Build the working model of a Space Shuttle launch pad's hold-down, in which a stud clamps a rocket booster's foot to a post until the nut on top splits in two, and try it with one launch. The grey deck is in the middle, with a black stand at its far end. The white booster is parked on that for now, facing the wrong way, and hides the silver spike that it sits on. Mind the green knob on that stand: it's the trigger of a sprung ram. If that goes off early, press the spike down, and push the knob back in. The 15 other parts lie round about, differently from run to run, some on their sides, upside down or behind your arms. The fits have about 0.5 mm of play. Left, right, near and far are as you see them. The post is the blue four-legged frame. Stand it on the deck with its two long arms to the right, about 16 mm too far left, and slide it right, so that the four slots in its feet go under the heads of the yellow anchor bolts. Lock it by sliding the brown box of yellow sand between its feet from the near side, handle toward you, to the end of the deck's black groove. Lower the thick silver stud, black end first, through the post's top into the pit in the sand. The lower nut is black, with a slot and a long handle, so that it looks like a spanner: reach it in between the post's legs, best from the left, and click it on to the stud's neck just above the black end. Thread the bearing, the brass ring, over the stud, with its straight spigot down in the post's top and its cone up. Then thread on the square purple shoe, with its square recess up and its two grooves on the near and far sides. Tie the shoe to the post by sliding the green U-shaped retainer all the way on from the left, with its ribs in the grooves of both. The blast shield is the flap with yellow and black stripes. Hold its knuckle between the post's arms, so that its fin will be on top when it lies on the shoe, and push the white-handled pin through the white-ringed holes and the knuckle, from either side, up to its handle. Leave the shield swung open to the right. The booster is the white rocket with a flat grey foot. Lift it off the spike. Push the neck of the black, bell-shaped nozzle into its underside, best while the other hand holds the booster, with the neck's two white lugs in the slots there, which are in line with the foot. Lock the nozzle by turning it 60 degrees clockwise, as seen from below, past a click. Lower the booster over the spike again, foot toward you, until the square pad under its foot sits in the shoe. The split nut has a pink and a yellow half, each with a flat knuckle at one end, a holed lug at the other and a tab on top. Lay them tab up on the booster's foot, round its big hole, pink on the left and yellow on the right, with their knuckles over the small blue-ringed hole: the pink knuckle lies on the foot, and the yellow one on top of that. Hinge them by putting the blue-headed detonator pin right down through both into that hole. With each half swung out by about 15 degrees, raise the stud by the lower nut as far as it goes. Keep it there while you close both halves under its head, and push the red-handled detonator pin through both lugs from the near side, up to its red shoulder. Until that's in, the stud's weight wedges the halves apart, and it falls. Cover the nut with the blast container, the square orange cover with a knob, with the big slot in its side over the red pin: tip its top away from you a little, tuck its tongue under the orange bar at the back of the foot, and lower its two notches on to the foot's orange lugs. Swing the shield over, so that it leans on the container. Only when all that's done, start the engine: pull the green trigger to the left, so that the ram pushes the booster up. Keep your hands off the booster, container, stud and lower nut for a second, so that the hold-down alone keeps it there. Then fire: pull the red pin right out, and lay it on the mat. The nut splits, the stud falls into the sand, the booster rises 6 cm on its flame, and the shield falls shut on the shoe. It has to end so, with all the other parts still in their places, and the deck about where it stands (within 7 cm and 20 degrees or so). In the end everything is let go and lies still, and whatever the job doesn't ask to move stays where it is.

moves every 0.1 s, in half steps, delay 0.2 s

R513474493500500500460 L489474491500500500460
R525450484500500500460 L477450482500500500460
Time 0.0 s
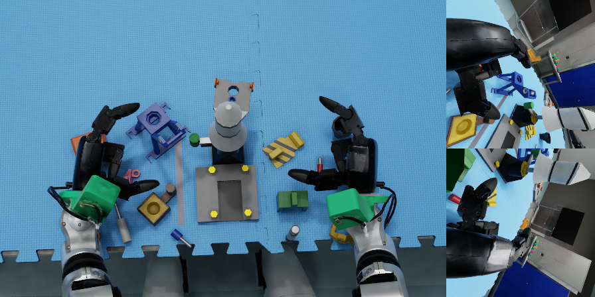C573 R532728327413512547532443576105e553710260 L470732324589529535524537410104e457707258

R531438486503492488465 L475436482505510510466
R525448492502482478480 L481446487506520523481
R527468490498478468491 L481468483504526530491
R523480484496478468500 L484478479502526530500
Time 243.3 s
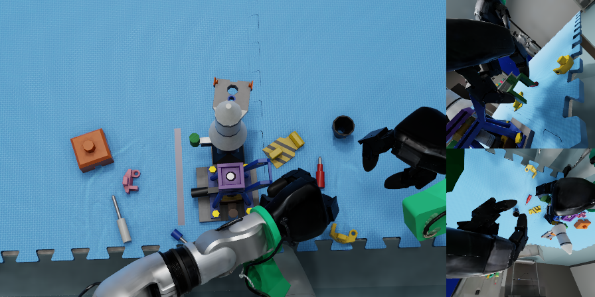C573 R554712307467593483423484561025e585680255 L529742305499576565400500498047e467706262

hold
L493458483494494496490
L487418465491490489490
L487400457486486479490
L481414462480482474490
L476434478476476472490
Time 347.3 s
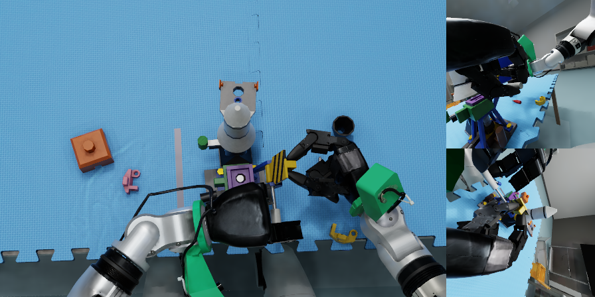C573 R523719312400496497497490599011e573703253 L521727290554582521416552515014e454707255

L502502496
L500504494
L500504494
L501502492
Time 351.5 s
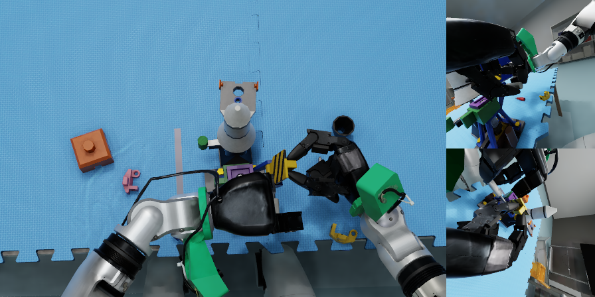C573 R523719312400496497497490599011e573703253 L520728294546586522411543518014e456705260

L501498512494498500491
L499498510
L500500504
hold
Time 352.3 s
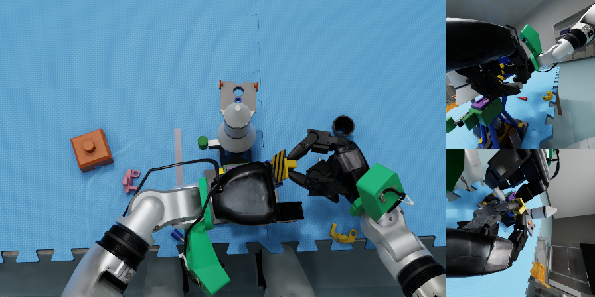C573 R523719312400496497498490599011e573703253 L520728297545587520411543516014e457703262

L499498508498498504491
L499498510496496506491
L499500512496494504491
L499498516498494504491
L499498518498494504491
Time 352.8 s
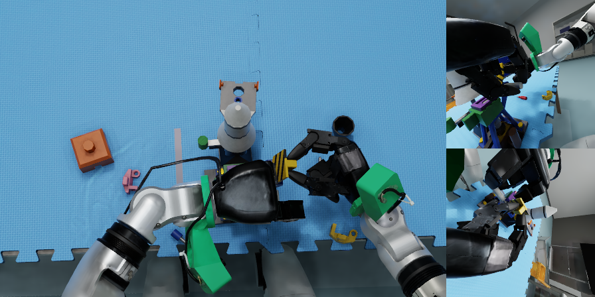C573 R523719312400496497498490599011e573703253 L520728297544588519410541516014e458703262

L499498516500492504491
L499498516500492500491
L499496516502492500491
L497496516502492500491
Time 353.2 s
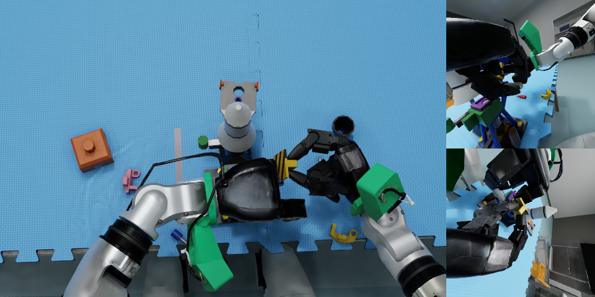C573 R523719312400496498498490599011e573703253 L521728297542589516409540515014e458702263

L497496516502492500491
L497496516502492500491
L497496516502492500491
L497496516502492500491
L497496516502492500491
L497496516502492500491
L497496514502492500491
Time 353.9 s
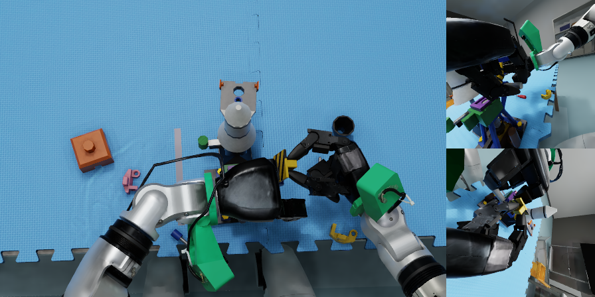C573 R523719312400496497498490599011e573703253 L521728297542589516409540515014e459702263

L497496516502492498491
L497496516504494498491
L497498520502494500491
L498498524500496504491
L496498524500496504491
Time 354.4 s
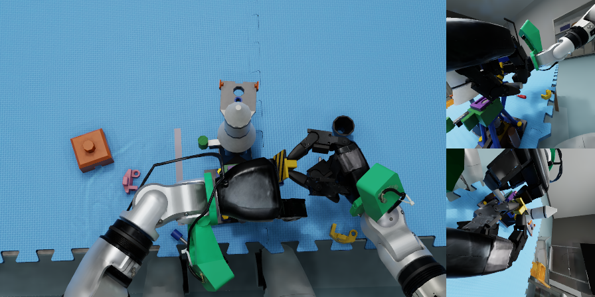C573 R523719312400496497498490599011e573703253 L521728297542589516410540515014e459702263

L496498524500492502491
L494498522502490500491
L494498522504490500491
L494498522504490502491
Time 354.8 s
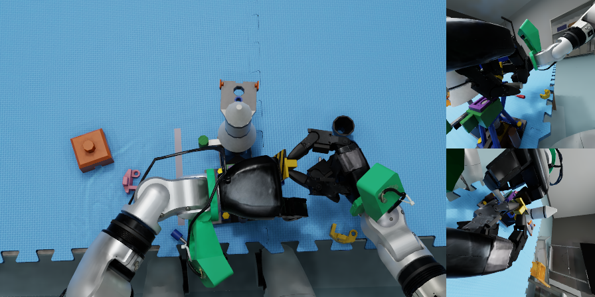C573 R523719312400496498498490599011e573703253 L521728297541590513410539517014e460701265

L494498522504490502491
L494498522504490502491
L494498522504490502491
L494498522504490502491
L494498522504490502491
L494498522504490502491
L494498522504490500491
L494498522504490502491
L497500514502494500491
L500500506500498500491
R504502500499500508493 L500500506
R510506501499500516493 L500500506
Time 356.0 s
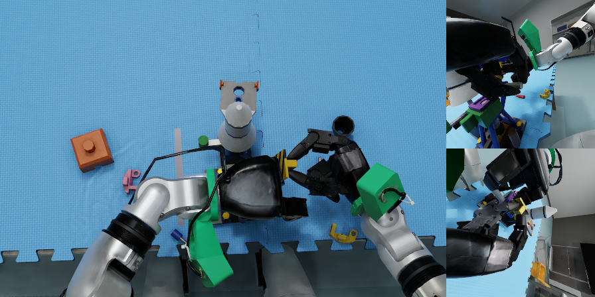C573 R523719312400496498498490599011e573703253 L521728297542590513410540517014e460701265

R514510501497502520493 L499500508
R516512501497502520493 L499500508
R516516501497502520493 L499500508
R518518501497502520493 L497500508
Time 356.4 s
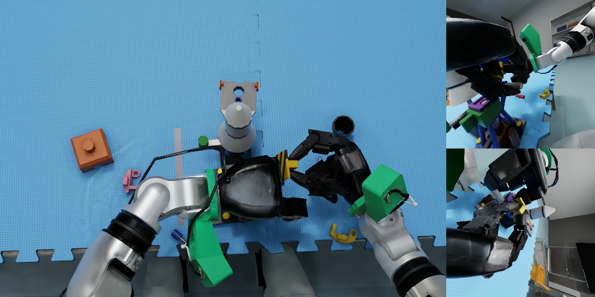C573 R524719312401487497498490599011e571705253 L521728297542590512410540517014e460701265

R518520501495502518493 L499498508
R518522503493502518493 L499498508
R520524503493504516493 L499498508
R520528503493504516493 L499498508
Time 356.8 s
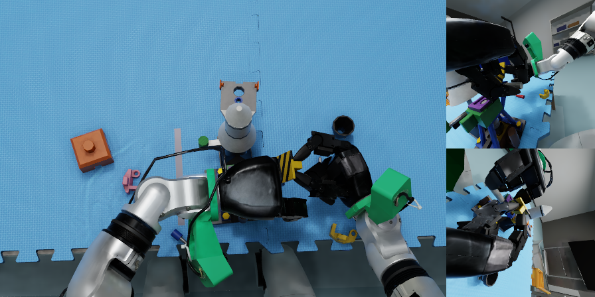C573 R525720312404473496498490599011e566708253 L521728297542590512410540517014e460701265

R518530503493504516493 L497498508
R516532503491504515493 L499498508
R518530503489506507493 L499498508
R514528501488506499493 L497498508
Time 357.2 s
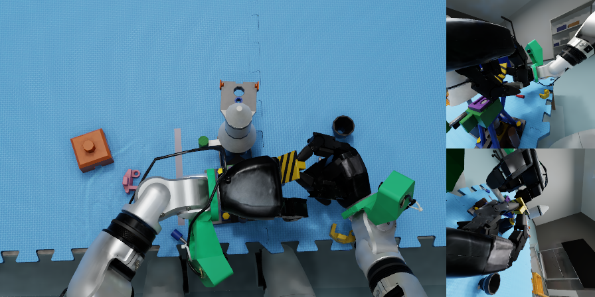C573 R526721312409460494499489599011e560710255 L521729297542590512410539517014e460701265

R512524501488506495493 L497498508
R510522501488506495493 L499498508
R510522501490504495493 L499498508
R510522501490504495493 L497498508
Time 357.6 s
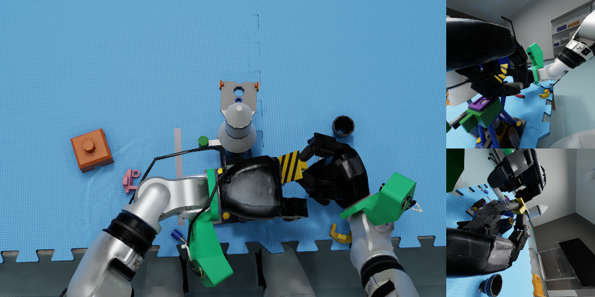C573 R526722312410456494499489599011e557711257 L521728297542590512410539517014e460701265

R512524501490506493493 L497498508
R510522501490506493493 L497498508
R510522501490506495493 L497498508
R510522501490504495493 L497498508
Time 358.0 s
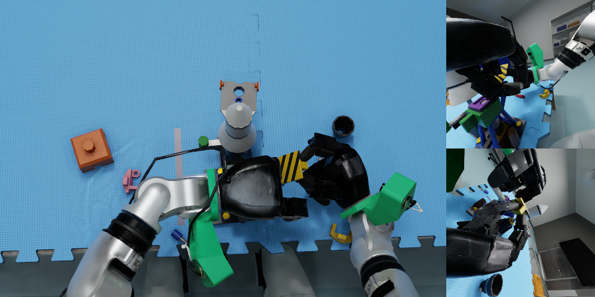C573 R526722313410456494499489599011e557711257 L521728297542590512410539517014e460701265

R510522501488504493493 L497498508
R510522501488504493493 L499498508
R508520501490504495493 L499498508
R508520501490504495493 L498500506
R510520501490506493493 L498498506
